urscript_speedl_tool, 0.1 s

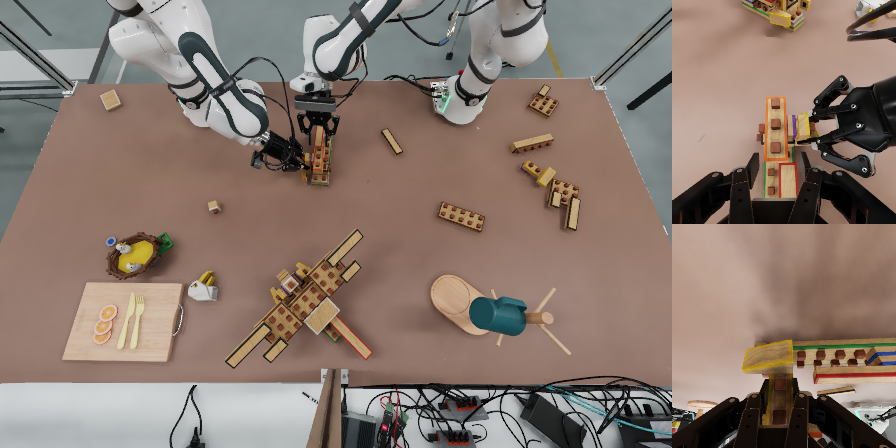R -121 855 546, 71 70 -6, 8 0 100, 31. L -75 798 593, -7 87 -50, -99 -2 10, 54. Camera 939, -2 94 34, 100 2 0

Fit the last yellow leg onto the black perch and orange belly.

speedl(in_tool([0.000, 0.000, 0.000, 0.00, 0.00, 0.00]), a=5) # right
rq_move(255) # right
speedl(in_tool([-0.002, 0.003, -0.030, 0.00, 0.00, 0.00]), a=5) # left
rq_move(101) # left
